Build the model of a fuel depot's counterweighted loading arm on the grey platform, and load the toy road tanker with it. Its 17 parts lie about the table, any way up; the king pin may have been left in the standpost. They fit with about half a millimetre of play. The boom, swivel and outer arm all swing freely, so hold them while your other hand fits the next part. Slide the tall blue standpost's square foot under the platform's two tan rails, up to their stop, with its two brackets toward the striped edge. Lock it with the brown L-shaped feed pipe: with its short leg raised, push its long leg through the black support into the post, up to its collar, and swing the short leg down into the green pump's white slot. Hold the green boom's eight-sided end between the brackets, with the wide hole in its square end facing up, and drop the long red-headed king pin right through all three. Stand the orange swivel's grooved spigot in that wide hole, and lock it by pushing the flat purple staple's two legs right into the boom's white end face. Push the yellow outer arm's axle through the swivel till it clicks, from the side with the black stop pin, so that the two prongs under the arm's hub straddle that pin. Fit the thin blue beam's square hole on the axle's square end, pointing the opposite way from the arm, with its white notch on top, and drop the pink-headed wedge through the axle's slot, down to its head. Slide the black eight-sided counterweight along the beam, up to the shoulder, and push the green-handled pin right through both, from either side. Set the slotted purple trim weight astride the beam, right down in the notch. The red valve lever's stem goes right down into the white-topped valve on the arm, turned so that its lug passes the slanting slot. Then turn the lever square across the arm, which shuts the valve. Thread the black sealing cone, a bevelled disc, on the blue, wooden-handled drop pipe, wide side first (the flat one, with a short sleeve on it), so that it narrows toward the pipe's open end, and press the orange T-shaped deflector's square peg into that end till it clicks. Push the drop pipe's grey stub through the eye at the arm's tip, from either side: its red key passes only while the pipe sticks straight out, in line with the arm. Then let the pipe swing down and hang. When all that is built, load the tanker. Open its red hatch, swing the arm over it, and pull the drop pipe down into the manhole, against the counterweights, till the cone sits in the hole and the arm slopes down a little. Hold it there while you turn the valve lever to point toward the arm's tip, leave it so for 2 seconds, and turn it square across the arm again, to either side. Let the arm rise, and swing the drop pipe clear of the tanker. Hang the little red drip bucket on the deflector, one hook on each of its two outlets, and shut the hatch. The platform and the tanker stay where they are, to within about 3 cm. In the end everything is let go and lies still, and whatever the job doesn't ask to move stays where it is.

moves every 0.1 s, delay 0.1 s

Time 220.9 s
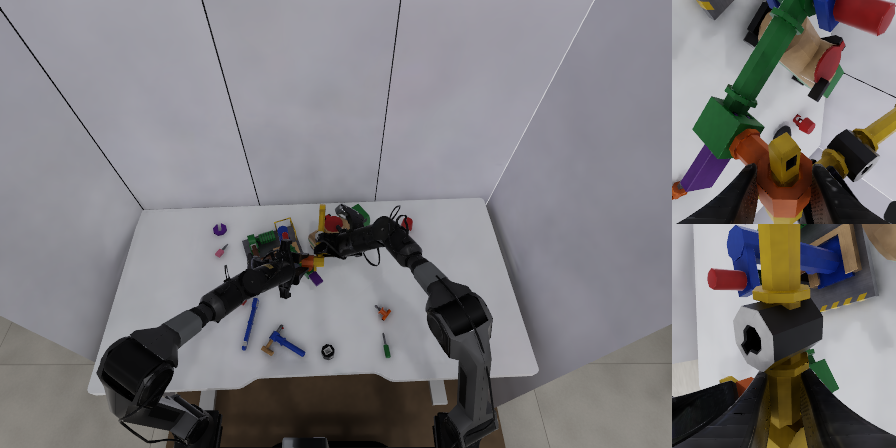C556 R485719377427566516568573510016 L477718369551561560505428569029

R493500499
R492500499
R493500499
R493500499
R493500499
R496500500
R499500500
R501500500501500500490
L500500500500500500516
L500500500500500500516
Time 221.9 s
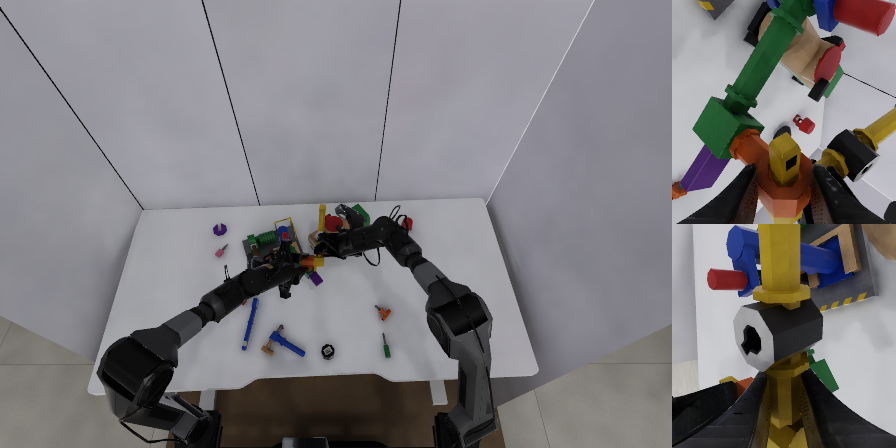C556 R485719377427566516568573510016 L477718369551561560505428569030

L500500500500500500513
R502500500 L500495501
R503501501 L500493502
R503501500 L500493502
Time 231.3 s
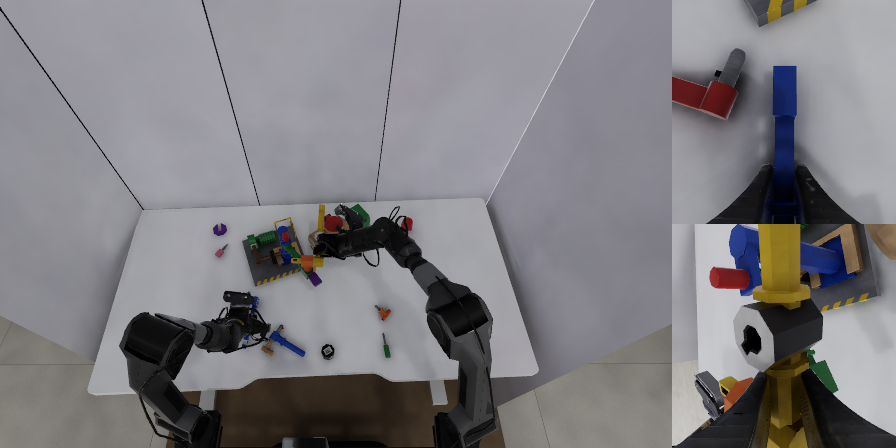C556 R485719377426566517567573511016 L436765349508585553599499486011

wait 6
L500493500
L500487499
L500482499
L500481498
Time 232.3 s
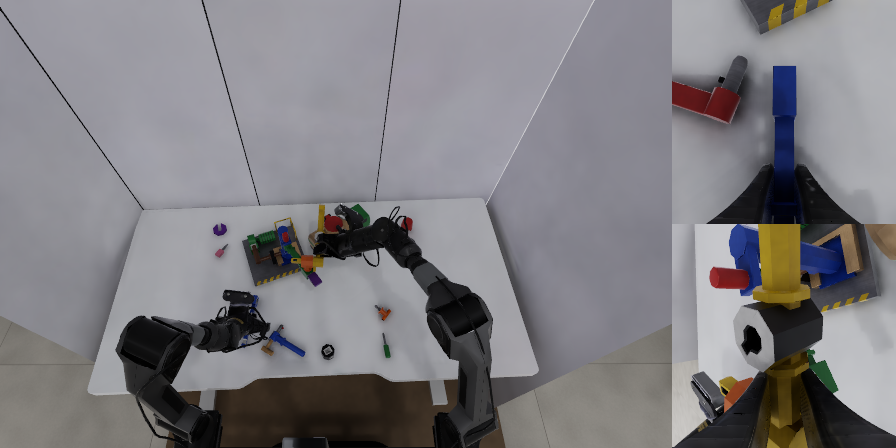C556 R485719377426566517567573511016 L436761349508584553599500486011

L513479496498502495490
L526477493498505491490
L536476490497508489490
L542476487497510488490
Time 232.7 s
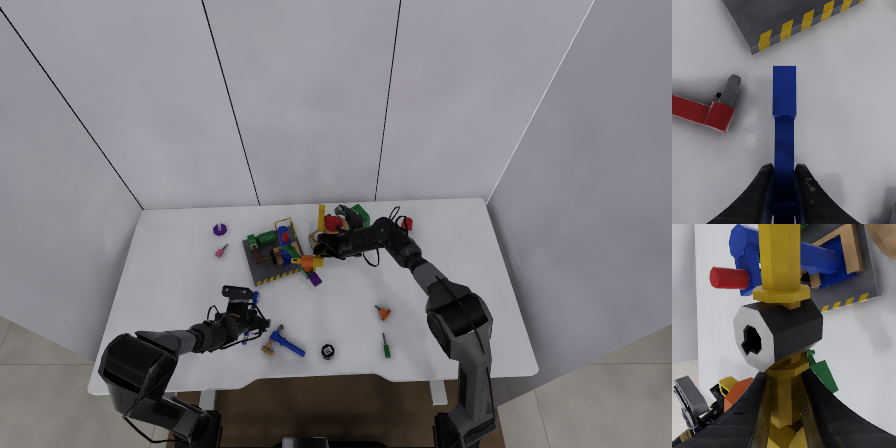C556 R485719377426566517567573511016 L440754348515584553598493483011

L543477485496511488490
L549473481495513486490
L555468477493515485490
L546471477492513491490
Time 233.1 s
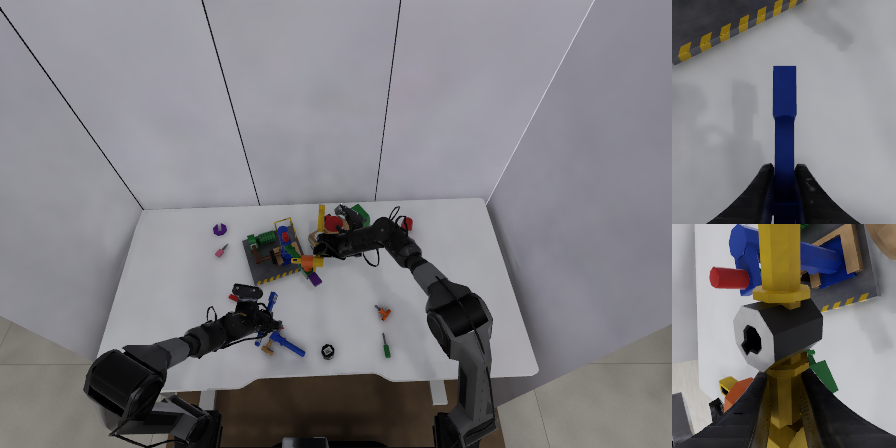C556 R485719377426566517567573511016 L455746344534582546593477471011

L533478478491510497490
L516485484492505503490
L507488490493502506490
L500488499496497509490
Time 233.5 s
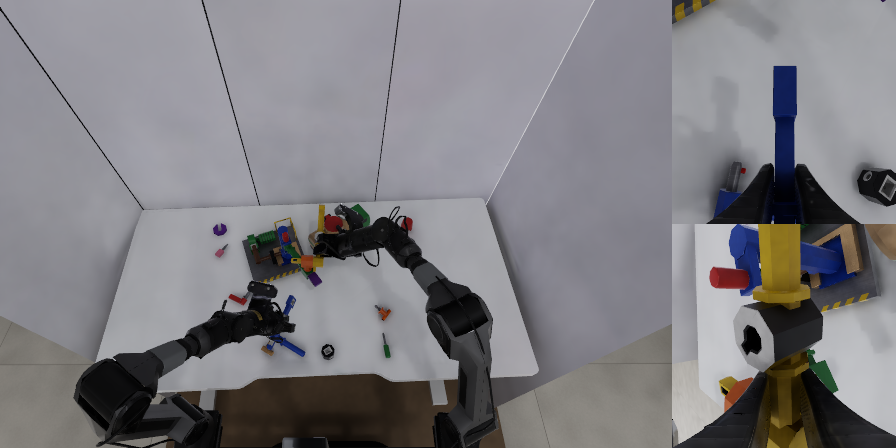C556 R485719377426566517567573511016 L463740339538585536590475466011

L495487506499494512490
L491484515503491513490
L488482522506488514490
L488479528510486513490
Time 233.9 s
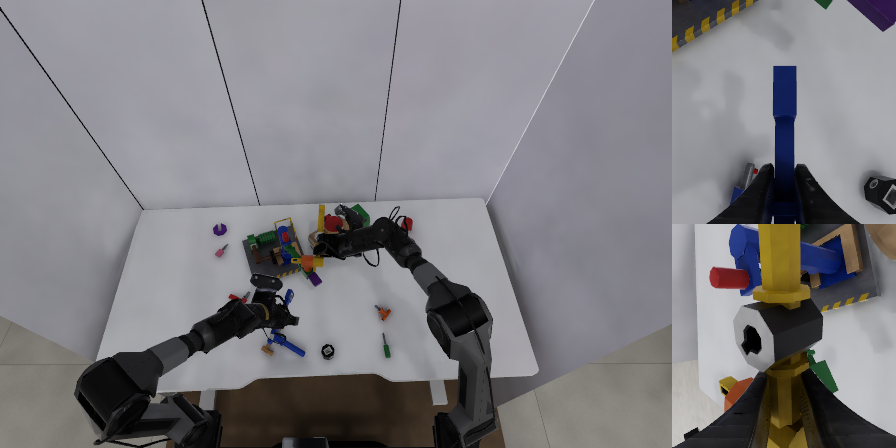C556 R485719377426566517567573511016 L461735344524588542595487473011

L488475531512485511490
L490472533515485509490
L491469533516485507490
L497478523512489505490
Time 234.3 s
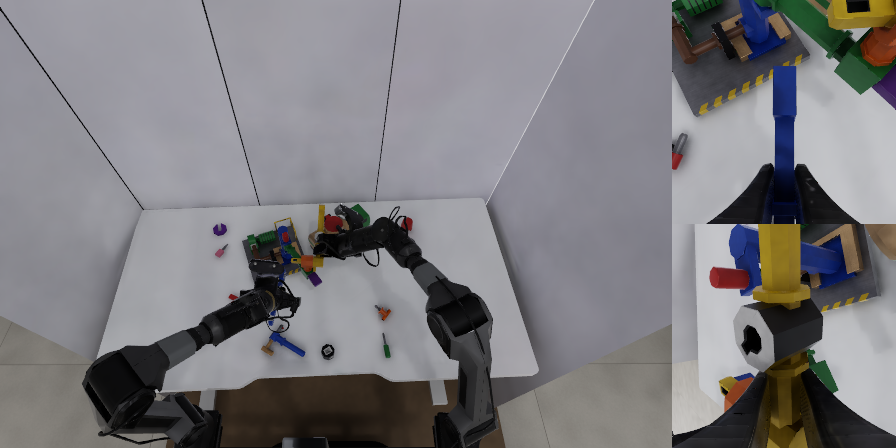C556 R485719377426566517567573511016 L459727354509583556599499486011

L501486513507493503490
L504494505503496502490
L505496503502497502490
L505496503502498502490
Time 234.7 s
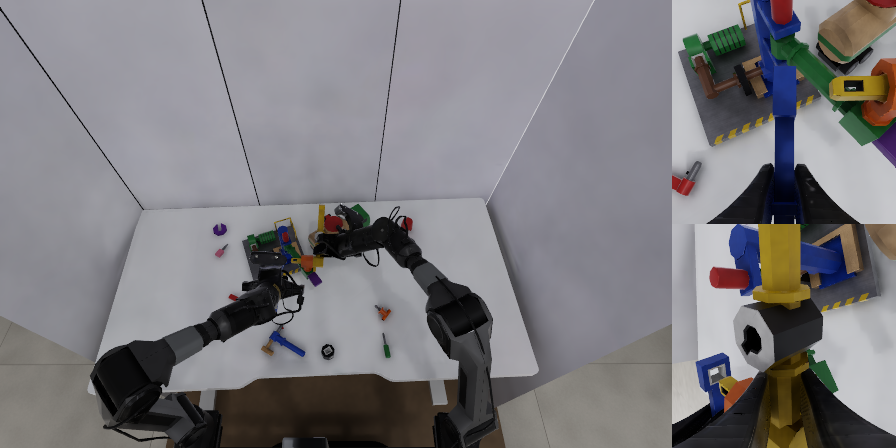C556 R485719377426566517567573511016 L460722359504577563600501493011

L505496503502498502490
L502497501502498502490
hold
hold
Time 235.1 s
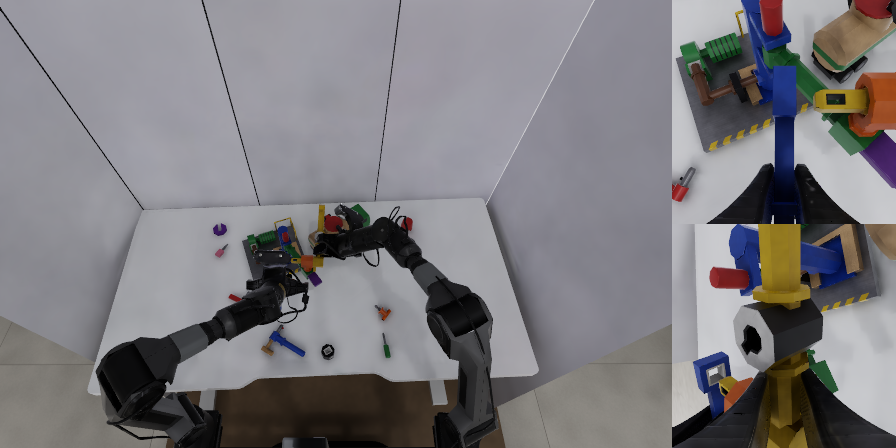C556 R485719377426566517567573511016 L462721360503576565600501494011

hold
hold
hold
hold
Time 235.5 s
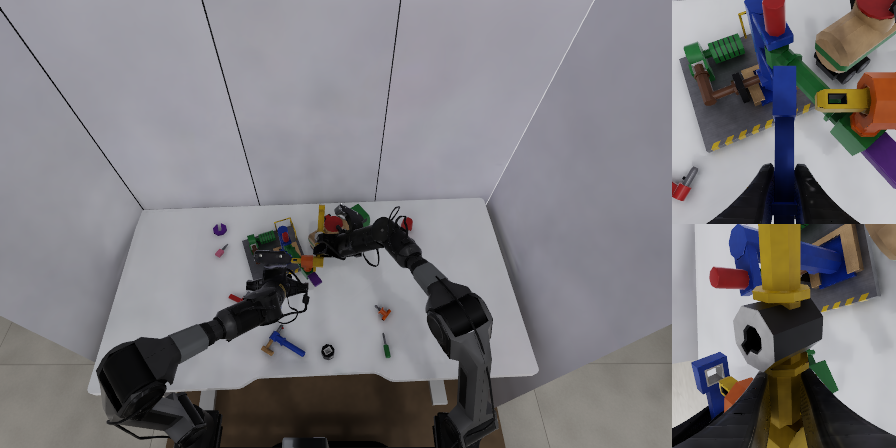C556 R485719377426566517567573511016 L462721360502576565600502495011

hold
hold
hold
L503500499499500500490
L506501498498499500490
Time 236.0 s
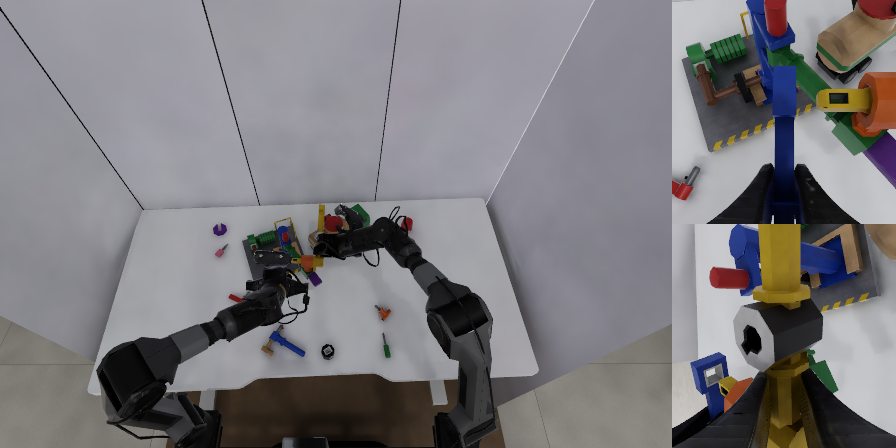C556 R485719377426566517567573511016 L462721360501576565600503495011

L508501497498498500490
L507502497497498499490
L504503497497498499490
L502502498
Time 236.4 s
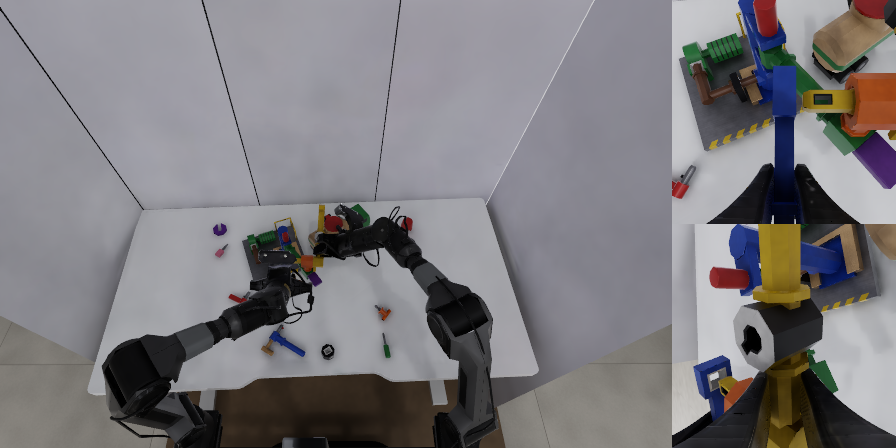C556 R485719377426566517567573511016 L464721359500576565600503496011

L501502498
L500502498
L500502498
L500502498
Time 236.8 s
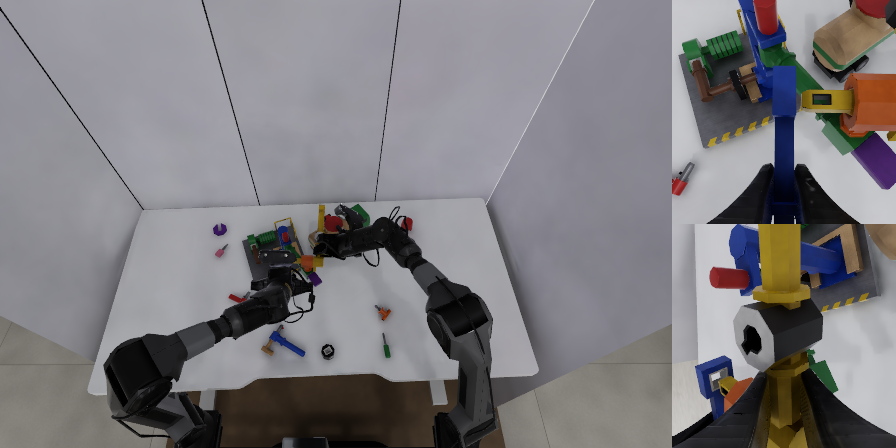C556 R485719377426566517568573511016 L465721359499577564600503497011

L500502498
hold
hold
hold
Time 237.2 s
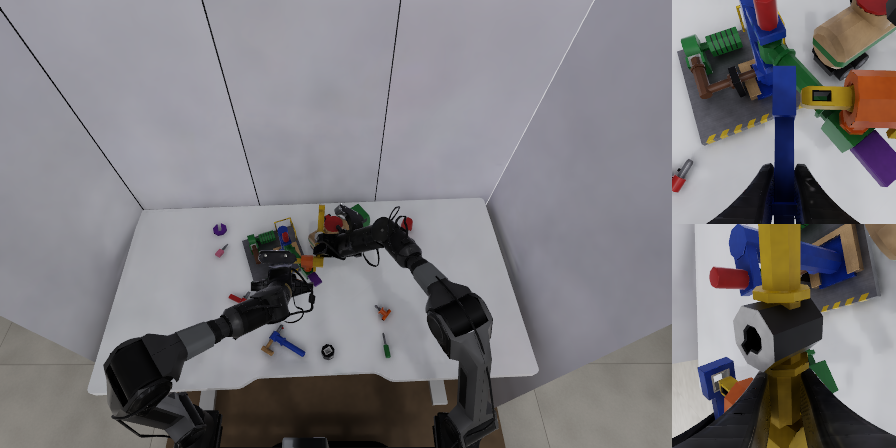C556 R485719377426566517568573511016 L465721359500577563600502498011

L499500500501501500490
L499500500502502500490
L500500500
L502498501
L505496501
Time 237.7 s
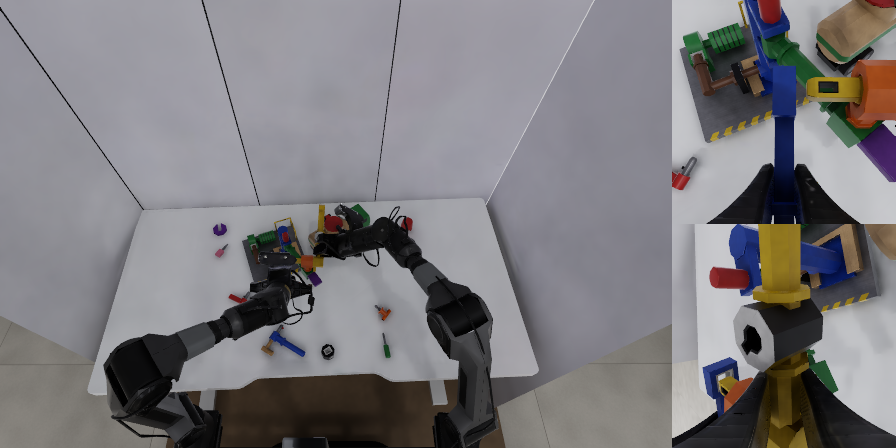C556 R485719377426566517568573511016 L464722358499577563600504497011

L506497501
L507497501
L507497502
L509497502
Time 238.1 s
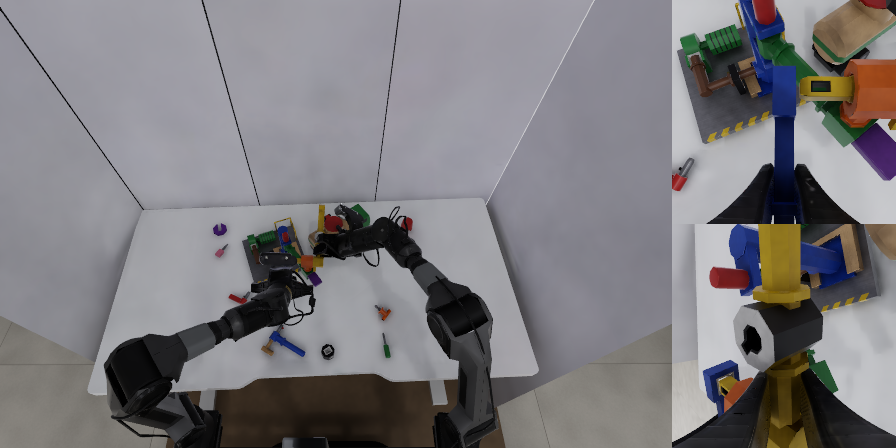C556 R485719377426566517568573511016 L465722358500577564600504496011

L510498502
L510499502
L513499501
L515499501
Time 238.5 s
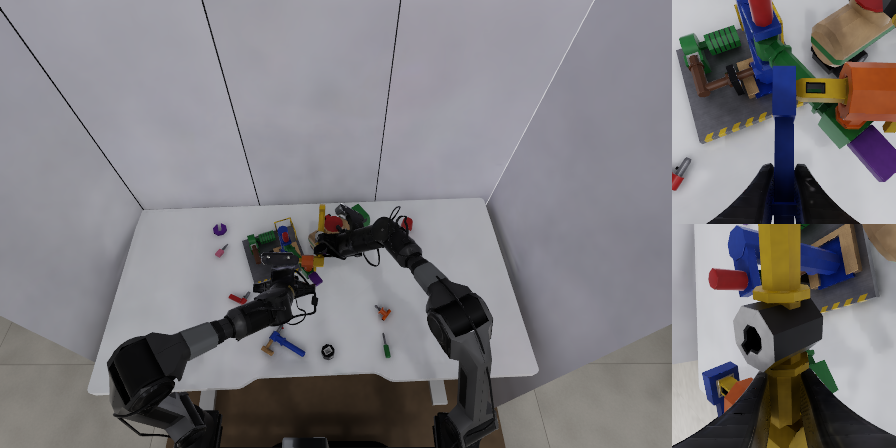C556 R485719377427566517568573510016 L466722358498577564600503498011

L515498501
L517498500501503500490
L518499500501504499490
L519499500501504499490
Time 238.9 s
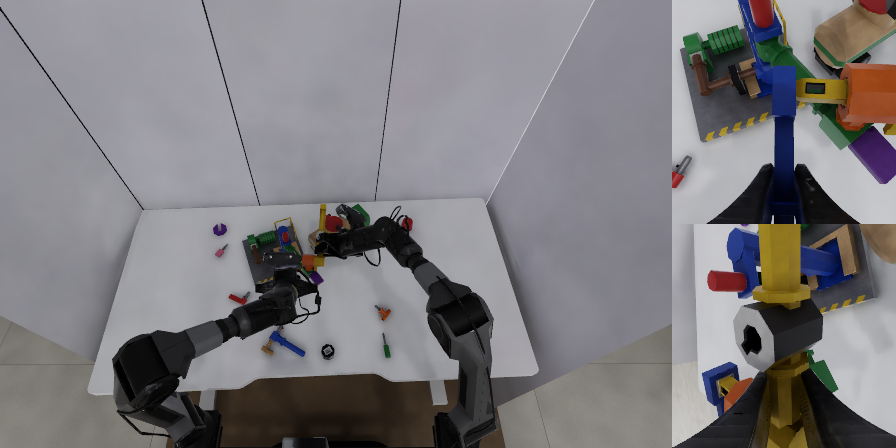C556 R486719378427566517568573510016 L467722359496577564600505501011

L521499500501505498490
L520499499501506498490
R498500499 L519499499501507498490
R498500499 L519499499501507498490
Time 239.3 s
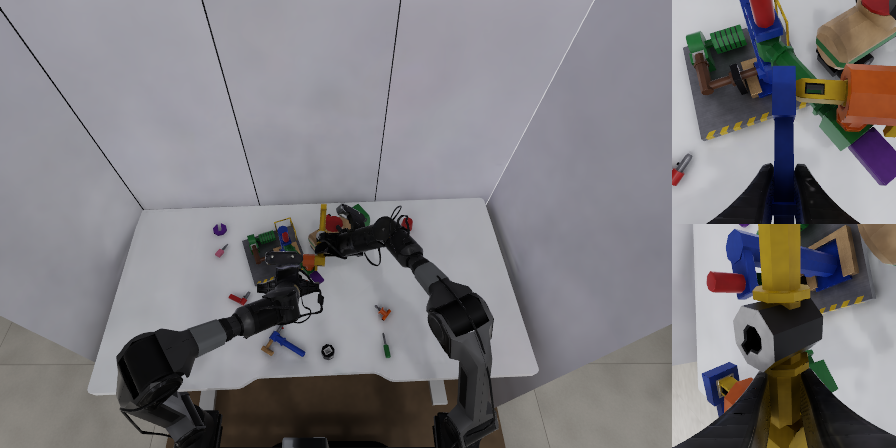C556 R486719378427566518568573510016 L467722359494577564600505503011

R498500499 L519499499501507498490
R498500499 L519499499501507498490
L519499499501507498490
R498500499 L518499499501507498490
R498500499 L518499499501507498490
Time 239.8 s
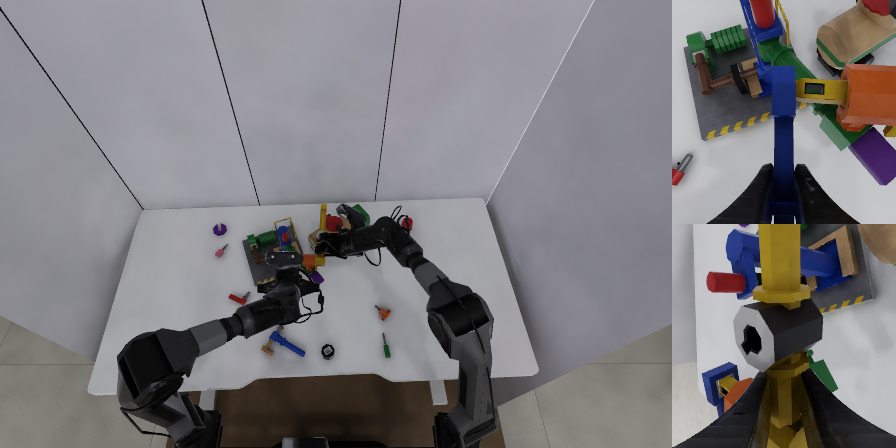C556 R486719378427566518568573510016 L467722359494577563600506503011

R498500499 L518499499501507498490
L511499499501505498490
R498500499 L506499500500504499490
R498500499 L502499500500504499490
R498500499 L499500500500503499490
L497500500
L495500500500501499490
L494500501500502498490
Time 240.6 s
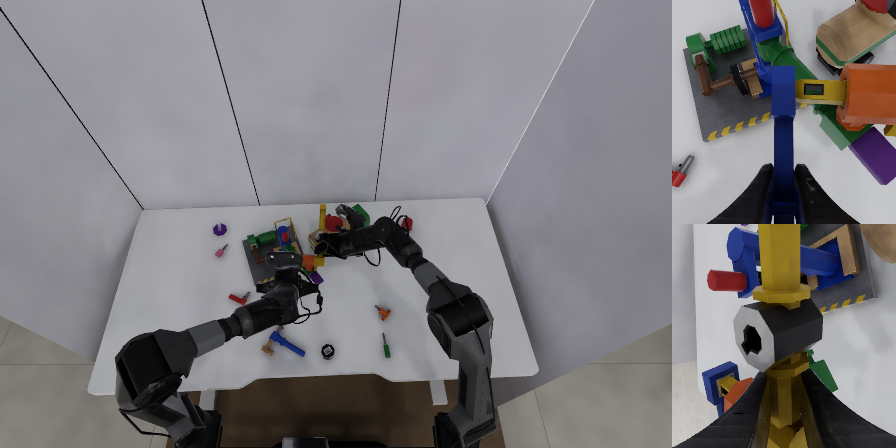C556 R485719377427566517568573511016 L467722359495577564600506501011

L493500501500503498490
R502500502 L491501500500503498490
R503500502 L489501501500503498490
R502500502 L490501501
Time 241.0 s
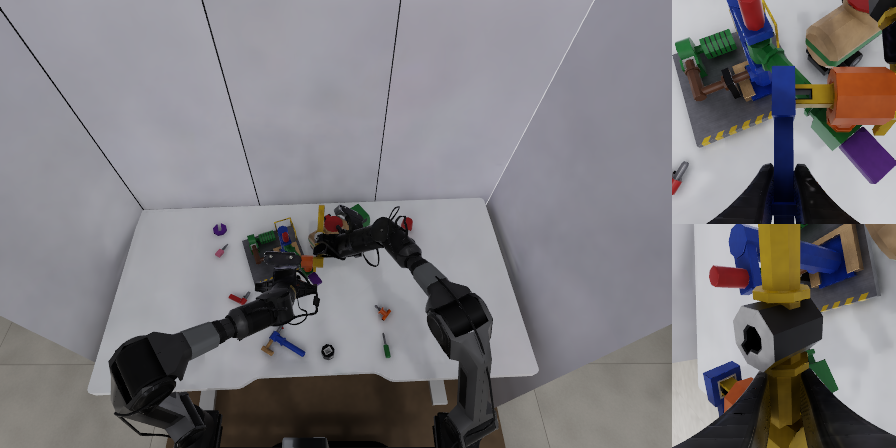C556 R485719377427566517568573511016 L467722359501577564600504494011

R503500502 L491501500
R502500502 L491501500
R502500502 L491501501499497500490
R502500502 L491501501499497500490
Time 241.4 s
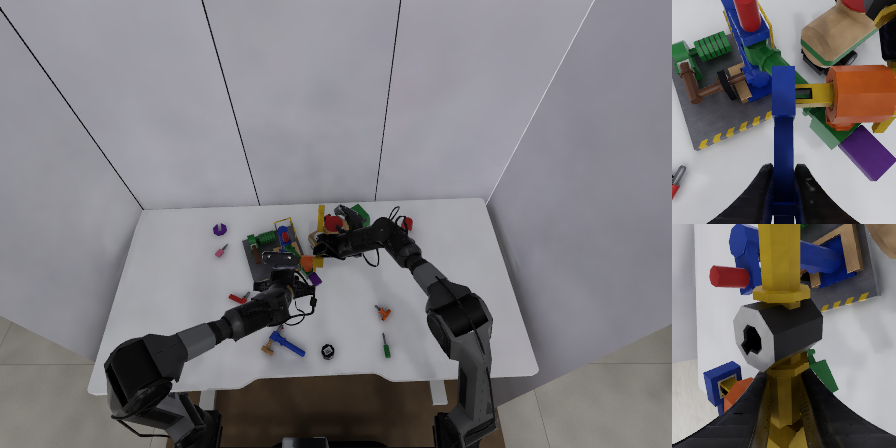C556 R485719377427566517568573511016 L467722359502576564600503492011

R502500501 L491501500499497500490
L492501500499497500490
L493501500
L497500500
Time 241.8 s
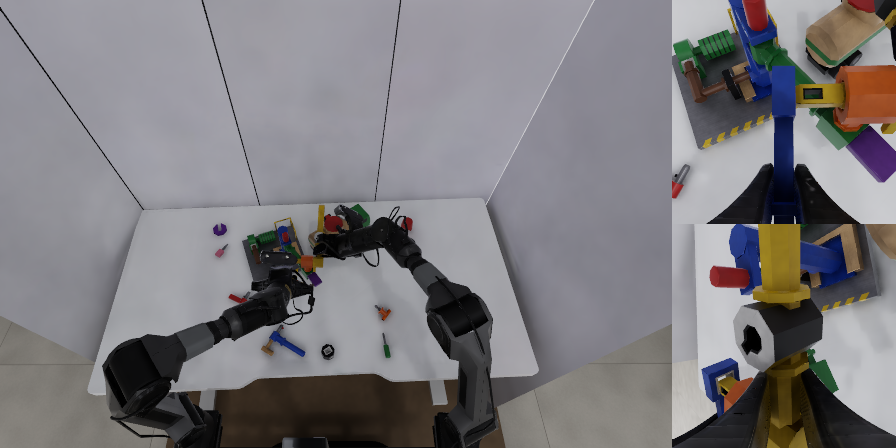C556 R485719377426566517568573511016 L465722359501577564600503494011

hold
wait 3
L500498500
L500497499500499501490
L501497499
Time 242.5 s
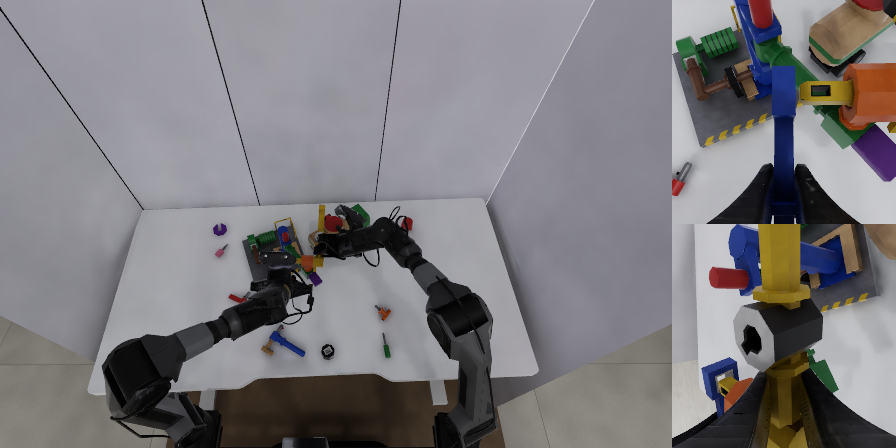C556 R485719377426566517568573510016 L464722359501577564600503495011

L501498500
L503499500
L503499500
L503499500
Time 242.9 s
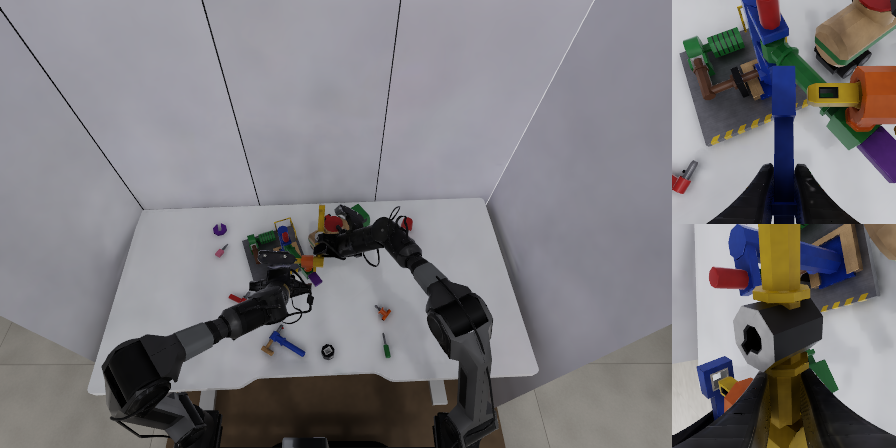C556 R485719377426566517568573511016 L464721359499577564600504496011

L503499500
hold
hold
hold
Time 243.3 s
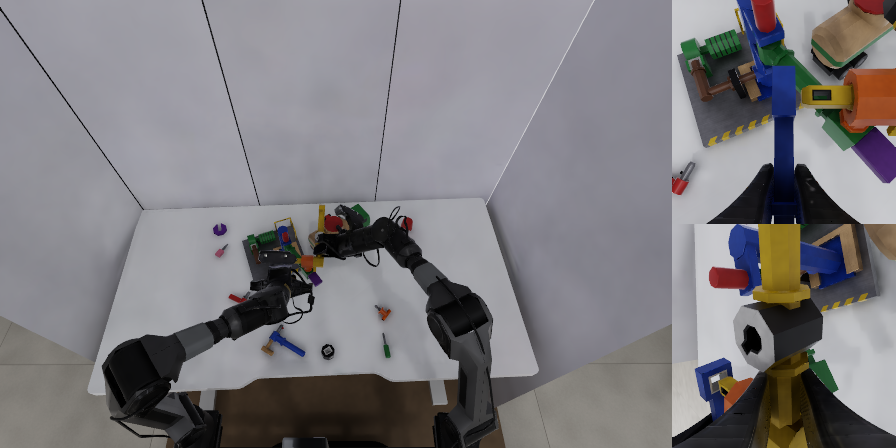C556 R485719377426566517568573511016 L464721359500577564600504496011

hold
L500502500
L501503500
L501503500
L501502500
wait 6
L501500500
L502499500
L503499500
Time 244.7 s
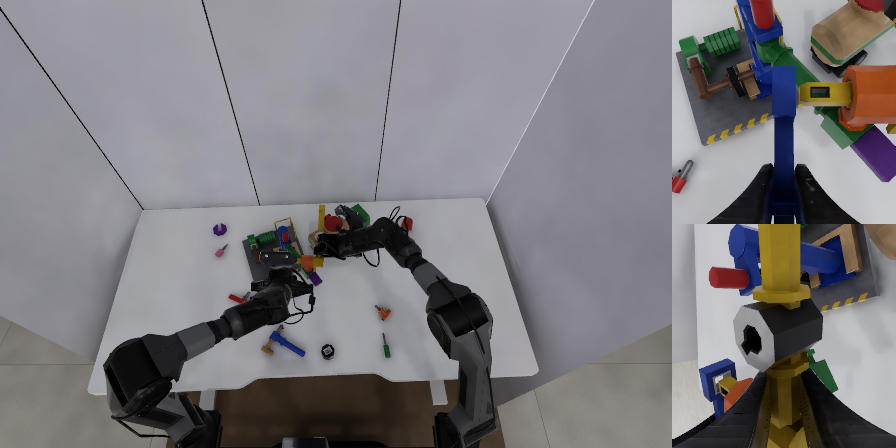C556 R485719377426566517568573511016 L465722359500577563600504496011

L504499500
L504499500
L504499501
L507499501
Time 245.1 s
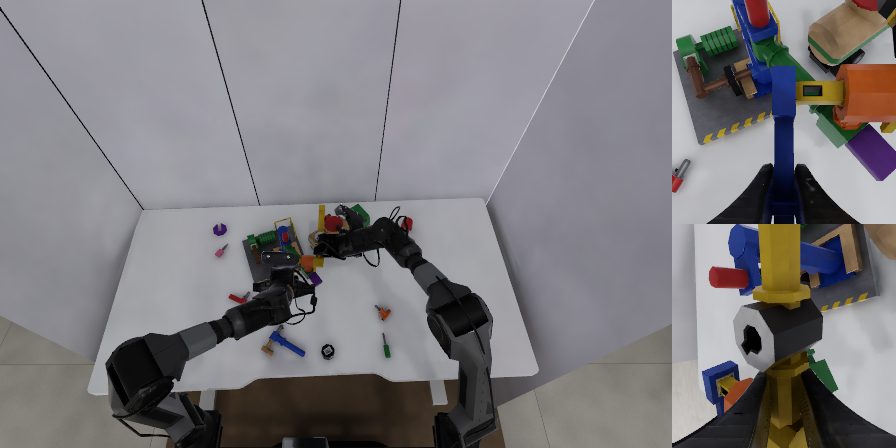C556 R485719377426566517568573511016 L466722358500577563600503496011

L509499500
L509500500
L509500500
L509500500
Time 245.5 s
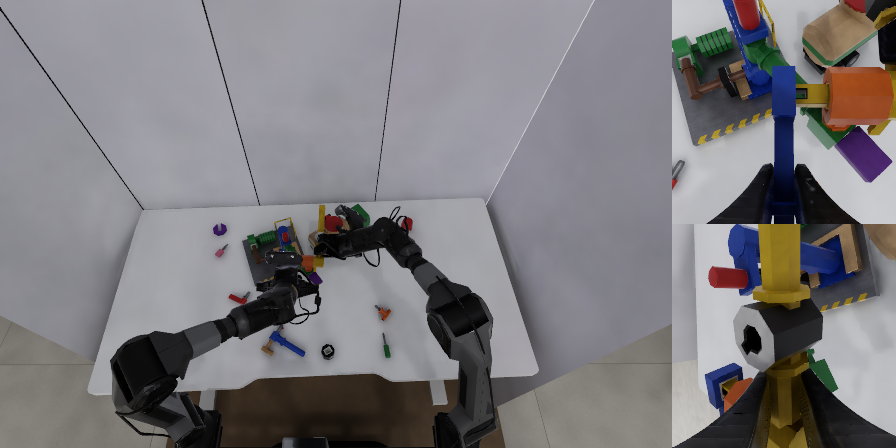C556 R485719377426566517568573511016 L469722358500577564600503496011

L508500500
L507500500
L506500500
L506500500
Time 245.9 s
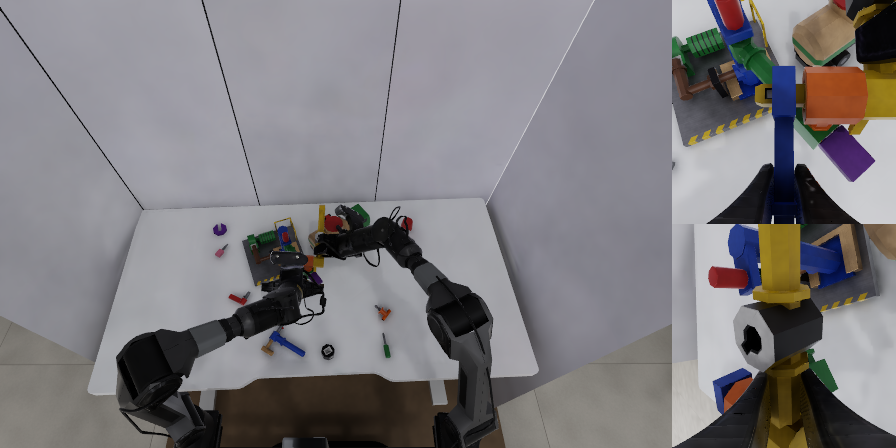C556 R485719377426566517568573511016 L472722358500577564600503495011

L505500500
L503500500
hold
hold
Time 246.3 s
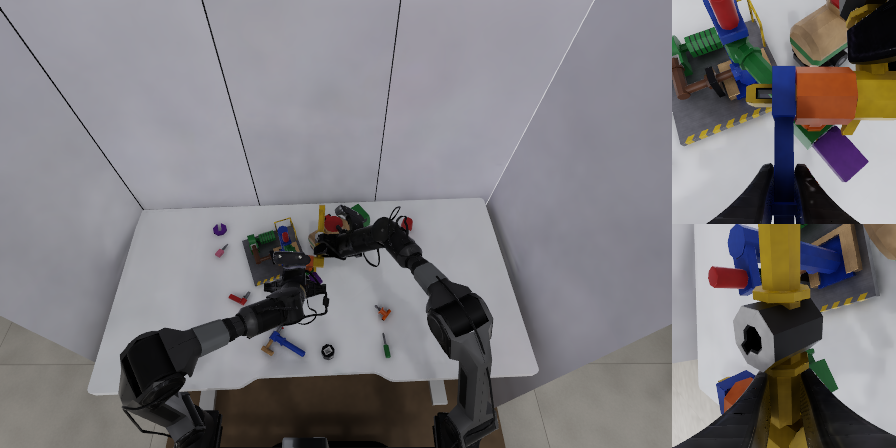C556 R485719377426566517568573511016 L472722358500577564600504496011

hold
hold
hold
hold
hold
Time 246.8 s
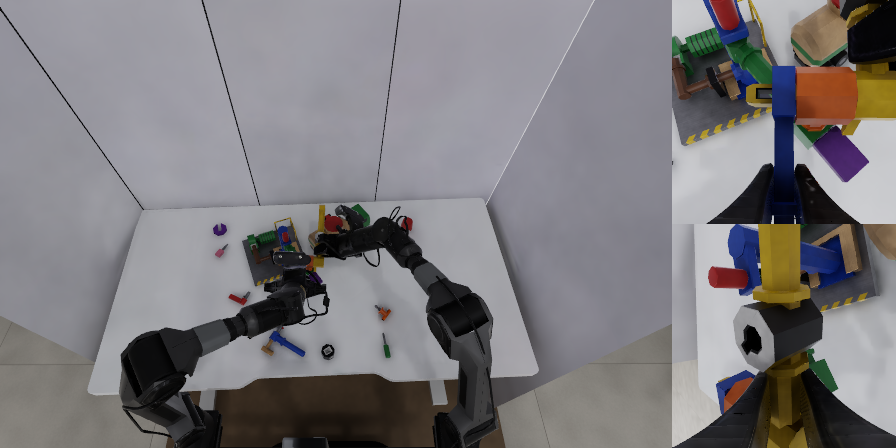C556 R485719377426566517568573511016 L472722358499577564600504496011

L499500500
hold
L499500500500499500514
L499500500500499500514
L499500500500500500511
hold
L498500501
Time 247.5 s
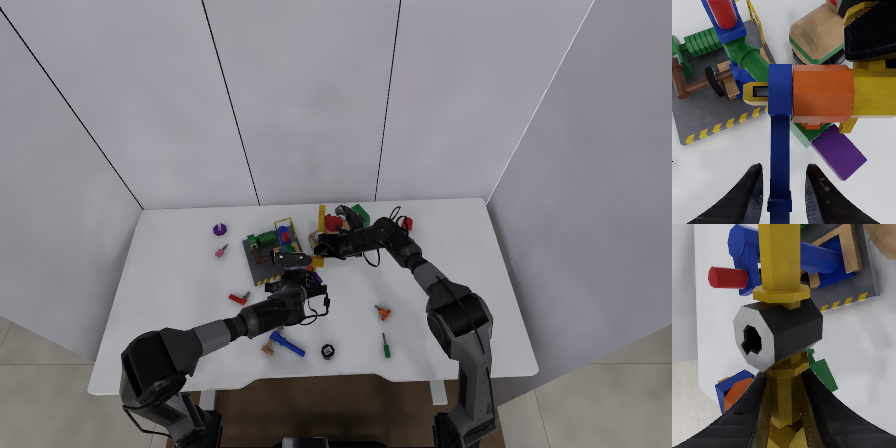C556 R485719377426566517568573510016 L473722358499577564600504496023

L498500501
L498500501
L498500500
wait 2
L498490496500500500521
L498478492501500499521
L486470501504500499510
L475466510507501499500
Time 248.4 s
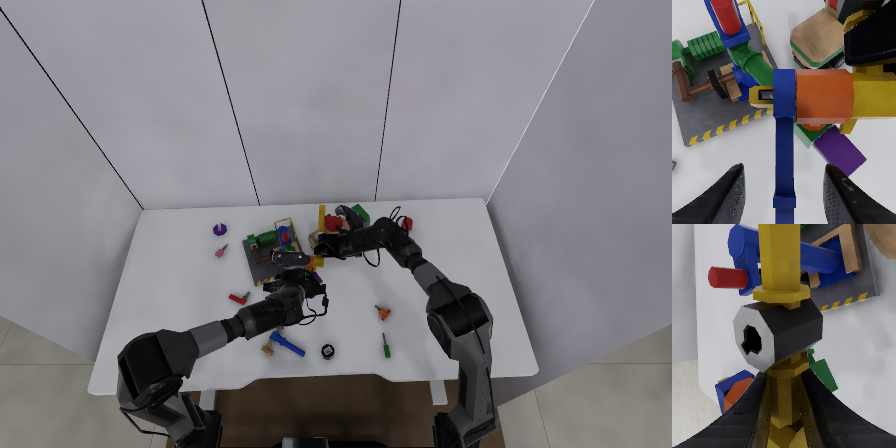C556 R485719377426566517568573510016 L471717357500576565600504495044

L469476520508502500500
L464488526509502501500
L467496528509504502500
L468500527509505502500
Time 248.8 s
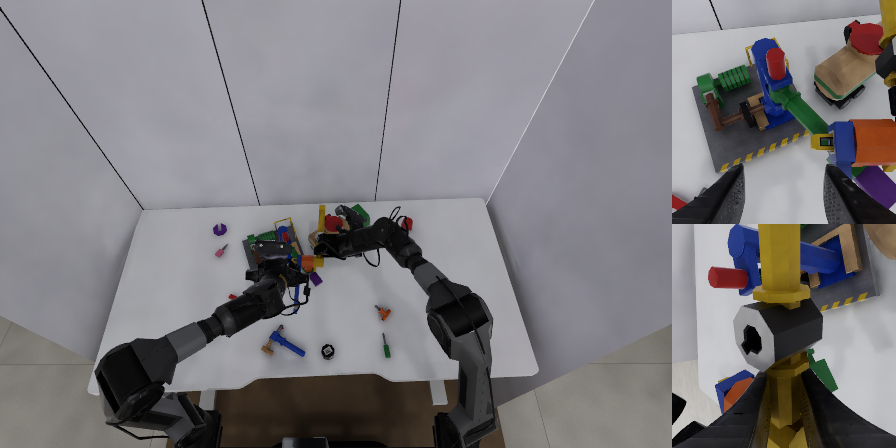C556 R485719377426566517568573510016 L460712365500570571600505495044

L468501526508506503500
L469501525508507503500
L468504524507508503500
L468507523506508503500
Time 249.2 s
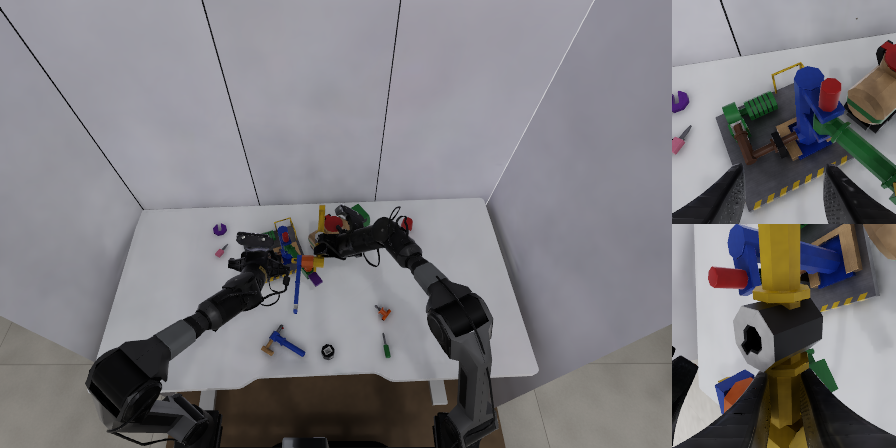C556 R485719377426566517568573510016 L448714374502565576599509490044

L469509521505509504500
L470513520504509504500
L470518519502510504500
L472522518500510503500
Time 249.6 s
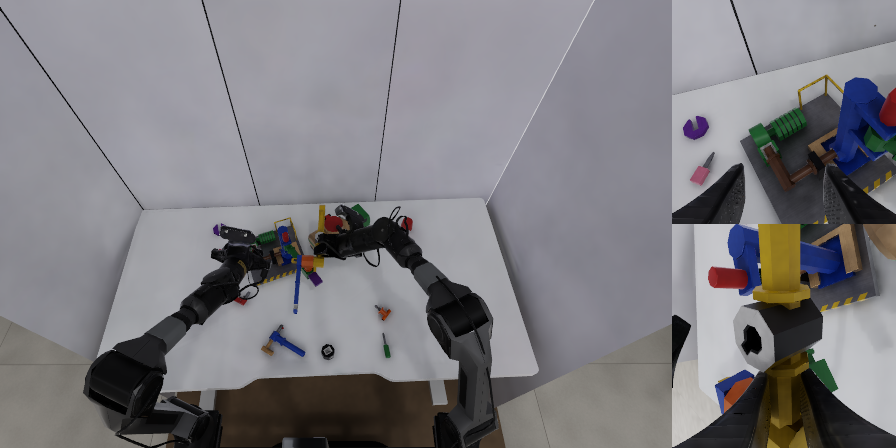C556 R485719377426566517568573510016 L437718381506561579597514482044

L472525517500509502500
L472526517500509501500
L473526517500509501500
L473527516500508500500
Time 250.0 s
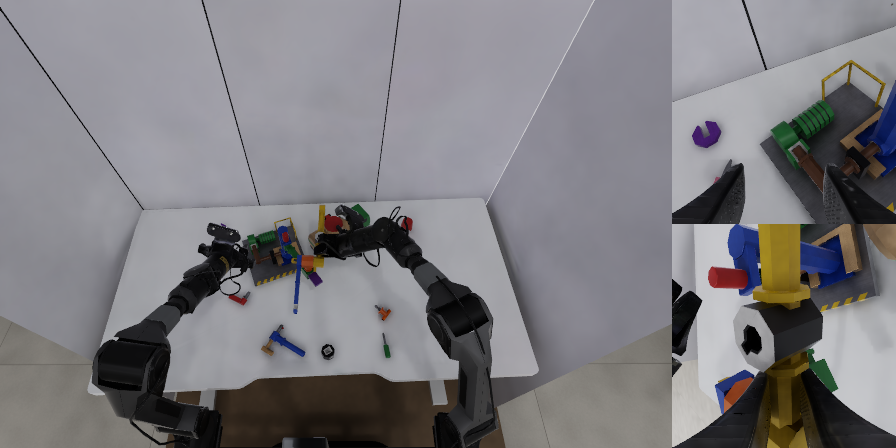C556 R485719377426566517568573510016 L427726387512562577594517472044

L473526515500507498500
L473524515501506497500
L473524514501506497500
L473525512501507496500
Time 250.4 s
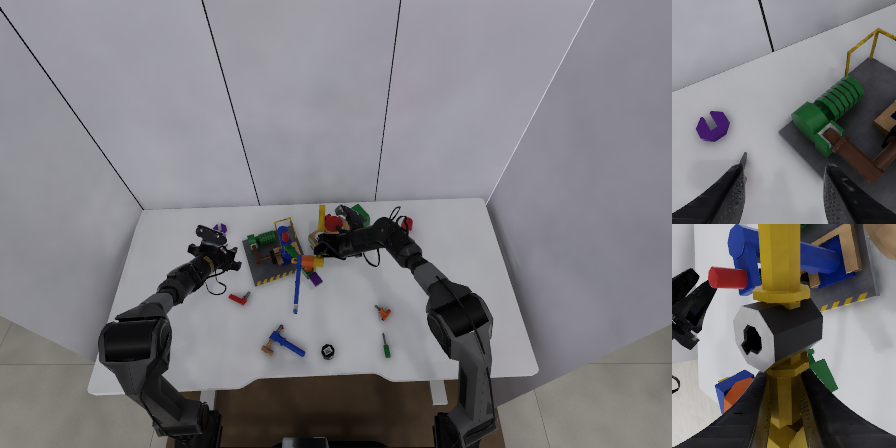C556 R485719377426566517568573510016 L418735391517563576593515466044

L473525511501507496500
L474526507501507495500
L476525505501506494500
L480521503501505494500
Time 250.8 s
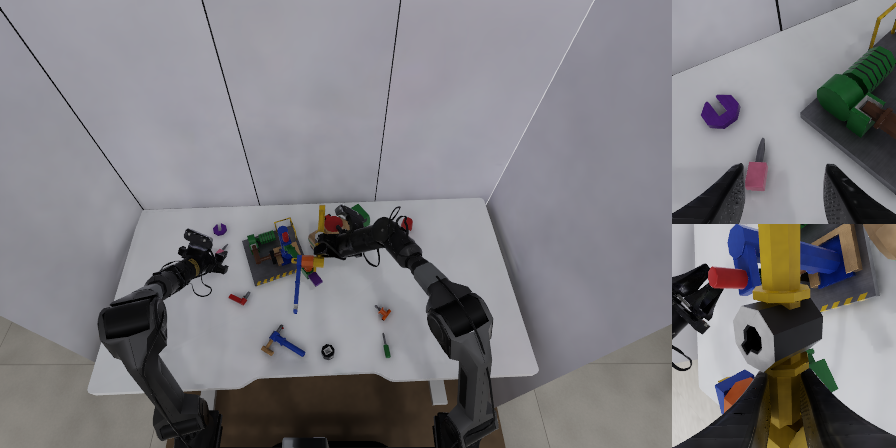C556 R485719377426566517568573510016 L408745393525563573591511460044

L484517503501504495500
L487513502501503496500
L490510501501503496500
L492508501501502497500
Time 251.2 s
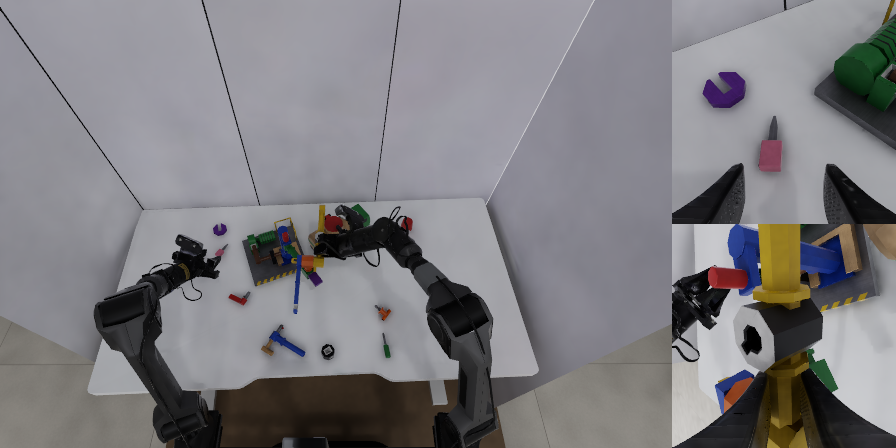C556 R485719377426566517568573510016 L402752393531562572590505456044

L493506501501502497500
L494505501501501497500
L494504501502501497500
L494504501502501497500
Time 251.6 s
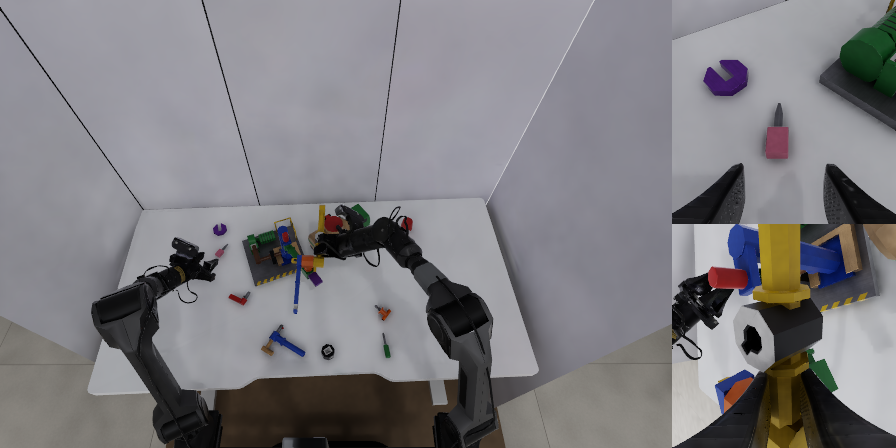C556 R485719377426566517568573510016 L400755392534562571589503455044

L494504502502501497500
L496502502
L498500503
L500499503
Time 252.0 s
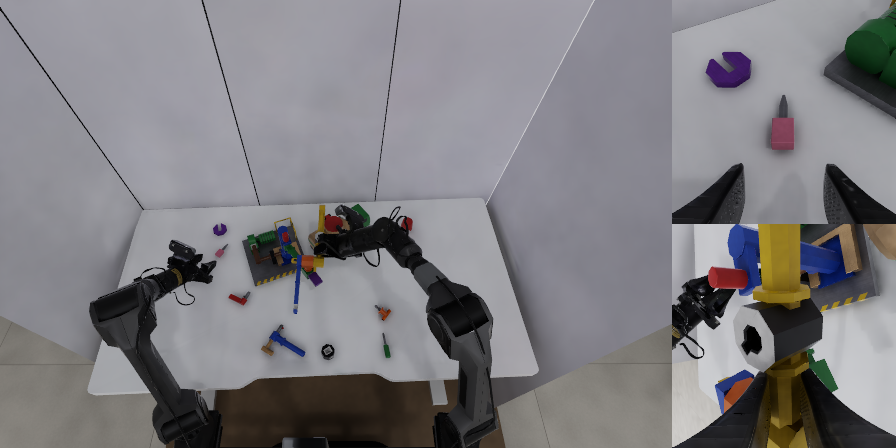C556 R485719377426566517568573510016 L399756392535561571589501454044

L500498503
L500498503
L500498503
L500498502
L499499502
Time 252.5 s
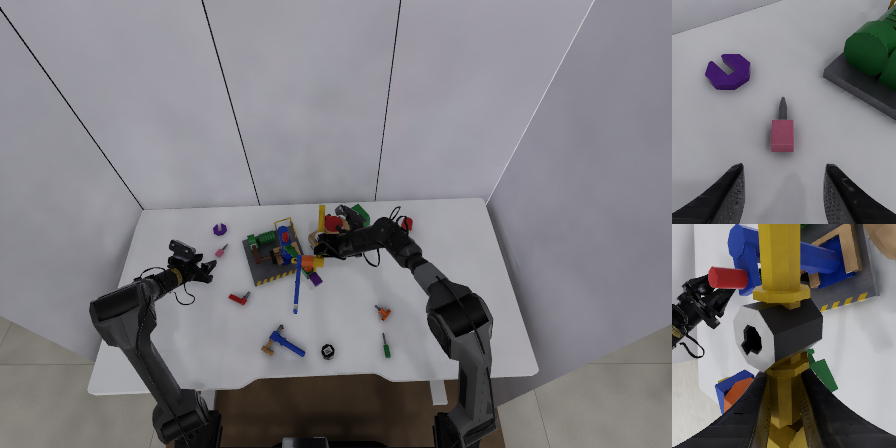C556 R485719377426566517568573510016 L399756392536560571589501454044

hold
hold
hold
hold
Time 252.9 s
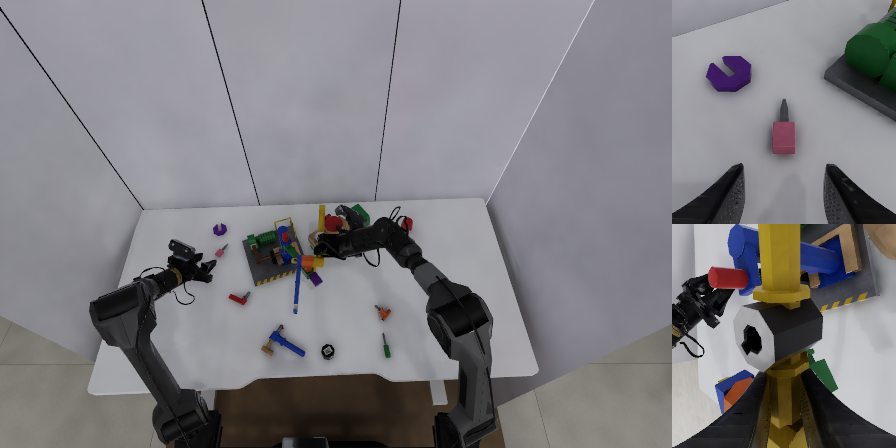C556 R485719377426566517568573510016 L399756393536560572589501454044

hold
L504505508500500500488
L507510515500501499488
L507509513500501499494
L509510513
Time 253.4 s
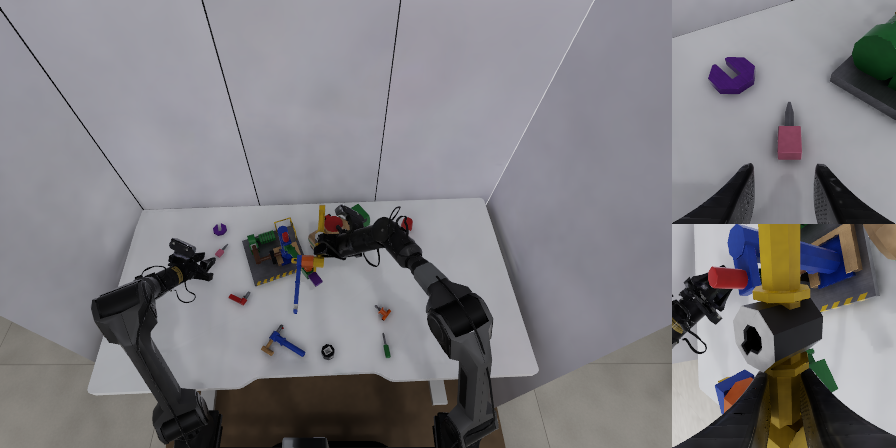C556 R485719377426566517568573510016 L399758396537559572589501454033

L509509512
L508509513
L505507509
L504507507
